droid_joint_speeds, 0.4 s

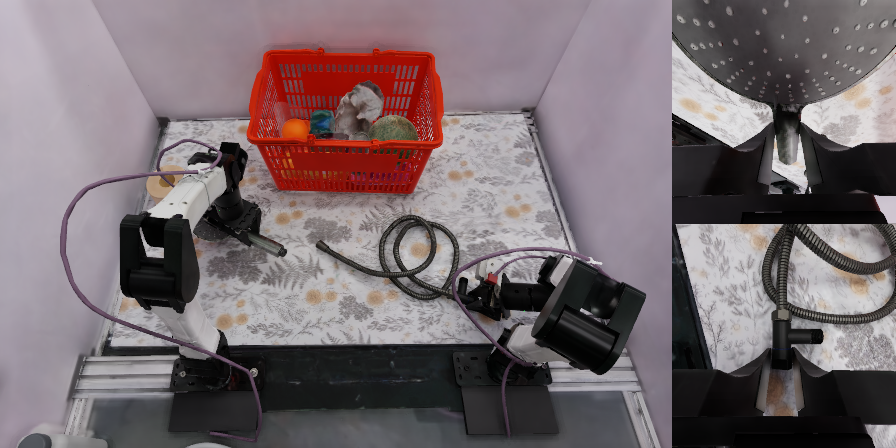R joints -35 77 23 -56 -55 -117, 151 -266 27, 30 78 -54, 94 -34 4, 26. L joints -7 100 75 -63 -6 -69, 303 251 87, 4 9 -99, 88 -48 -1, 31. Camera -185 28 947, 51 1 -86, -1 -100 -3

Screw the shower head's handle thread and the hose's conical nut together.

[0.01, 0.03, -0.02, 0.07, 0.00, 0.02, 0.77, 0.00, 0.00, 0.00, 0.00, 0.00, 0.00, 1.00]
